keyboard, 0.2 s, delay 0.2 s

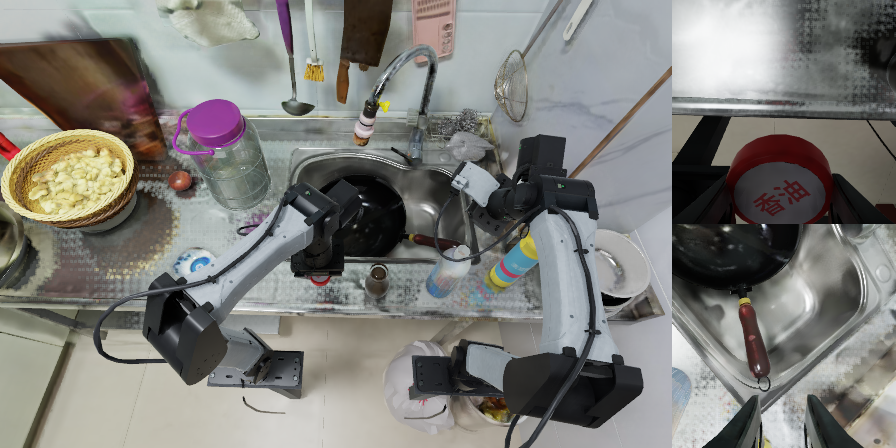R 277 612 387, -16 85 50, 58 -32 75, 23. L -43 696 275, 0 100 -5, 100 0 2, 46. Camera 845, -1 87 49, 100 1 0

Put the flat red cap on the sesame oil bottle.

L> d27 f1 w1 x11
